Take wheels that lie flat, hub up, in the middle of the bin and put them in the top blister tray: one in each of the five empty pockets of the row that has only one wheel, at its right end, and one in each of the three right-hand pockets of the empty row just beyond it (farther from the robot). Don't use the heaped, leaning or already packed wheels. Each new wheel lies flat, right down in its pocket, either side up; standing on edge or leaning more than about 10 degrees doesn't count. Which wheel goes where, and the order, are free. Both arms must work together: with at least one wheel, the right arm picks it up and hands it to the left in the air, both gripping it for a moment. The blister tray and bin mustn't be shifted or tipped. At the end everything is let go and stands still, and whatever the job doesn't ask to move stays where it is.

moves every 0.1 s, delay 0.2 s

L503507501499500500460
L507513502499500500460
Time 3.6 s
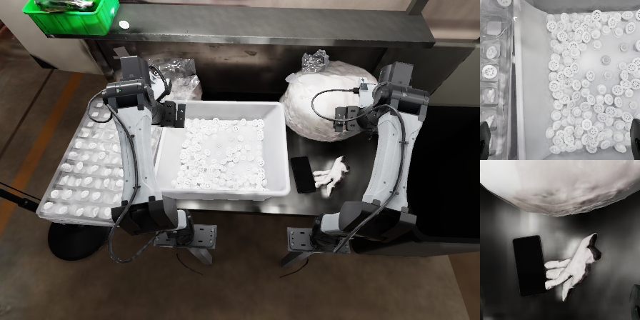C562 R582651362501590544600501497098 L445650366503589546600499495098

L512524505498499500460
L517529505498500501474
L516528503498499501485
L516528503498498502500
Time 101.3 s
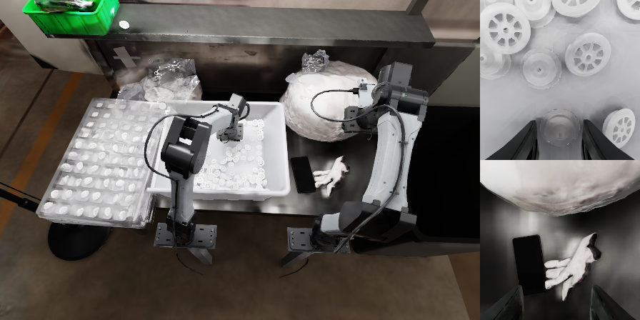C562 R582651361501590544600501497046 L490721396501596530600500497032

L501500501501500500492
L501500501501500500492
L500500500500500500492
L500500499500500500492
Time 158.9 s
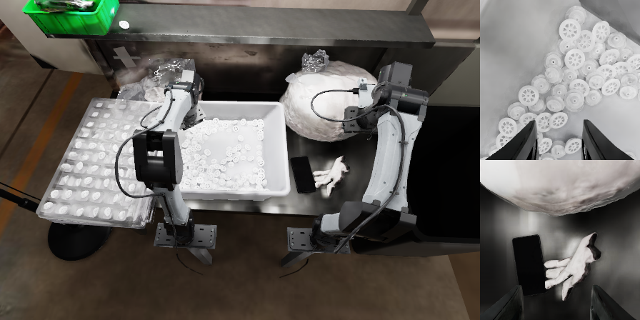C562 R582651361501590544600501496046 L453694392483595525583500556032

L531503481502479503500
L534505483503478503500
L534507485502477503500
L533507487503477503500
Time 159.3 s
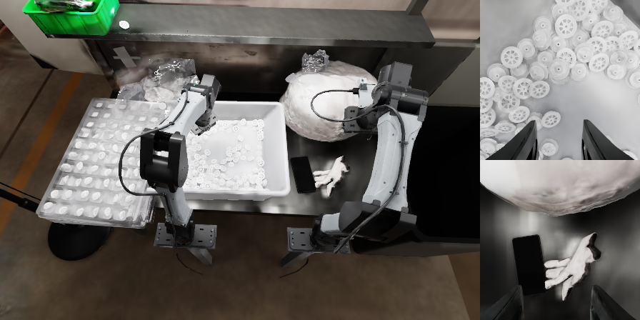C562 R582651361501590544600501496046 L464695387480596521573500569032

L533505490505478503500
L534504490505479503500
L537505489505479503500
L525503493505484503500
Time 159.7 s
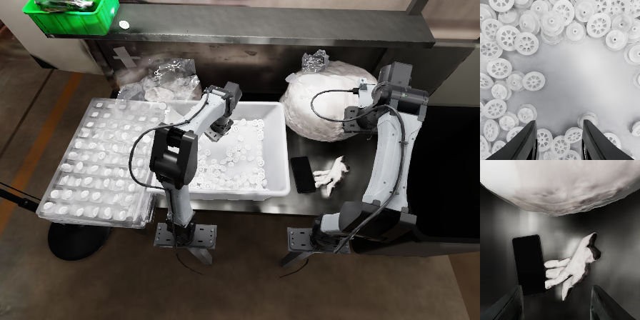C562 R582651361501590544600501496046 L476698382476596515559502581032

L525505493505483502500
L527507492504482502500
L533511490504481502500
L533520488504484502500
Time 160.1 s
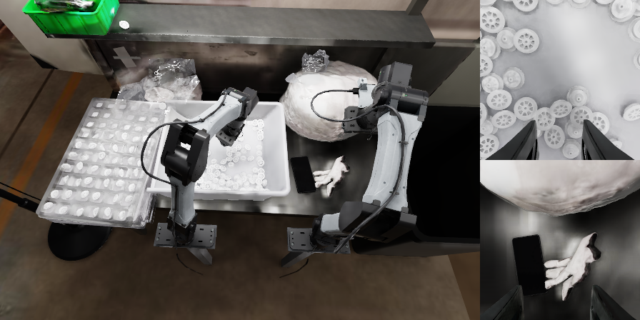C562 R582651361501590544600501496046 L486701379474596510545503589032

L530525489504488501500
L526526490503491501500
L518519492502494501500
L512518493502496502500
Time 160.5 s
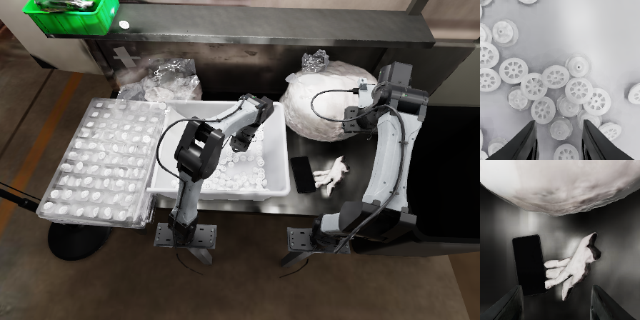C562 R582651361501590544600501496046 L497708375471595507533503594032

L510518495503498502500
L508519493
L504520490500500503500
L502516491500500504500
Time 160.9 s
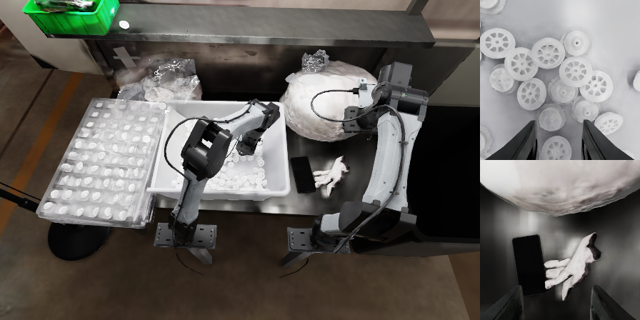C562 R582651361501590544600501496046 L501713375472596508528500596032

L500514492500500503500
L500514493500501503500
L499514492500501503500
L498515492500501504500
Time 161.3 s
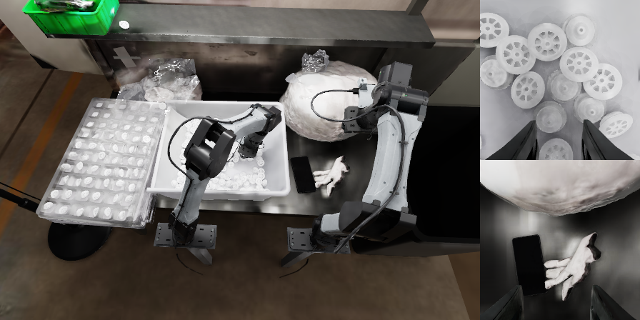C562 R582651361501590544600501496046 L503716375472596508528500596032

L498515492500501504500
L498512492500501504500
L498509492500501504500
L499507493500501503500
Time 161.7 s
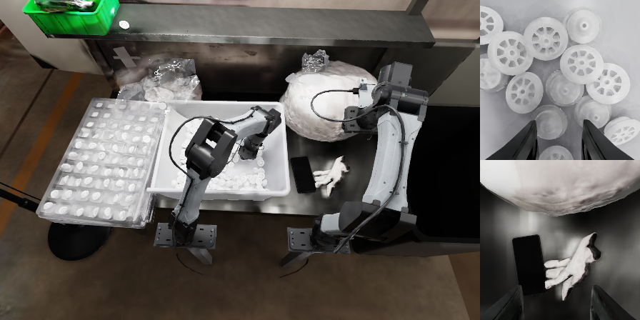C562 R582651361501590544600501496046 L503719374472596507527500596032

L499506493500501503500
L498506493500501503500
L498506493500501503500
L498505495500501503500
L499502498
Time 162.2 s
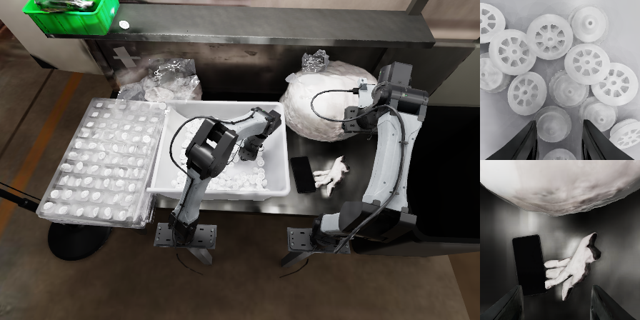C562 R582651361501590544600501496046 L503720373472596507527501596032

L498501500
L498500501
L498500501
hold
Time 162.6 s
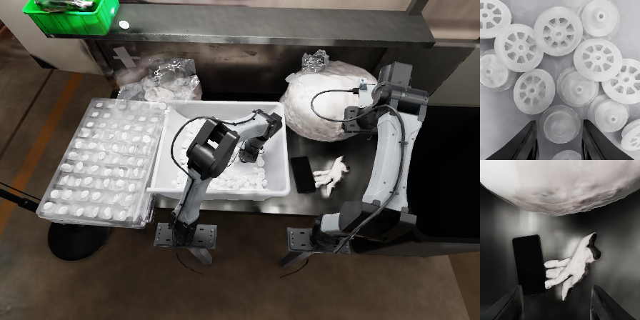C562 R582651361501590544600501496046 L503721372470595507528502596032

hold
hold
hold
L500500500500500500495
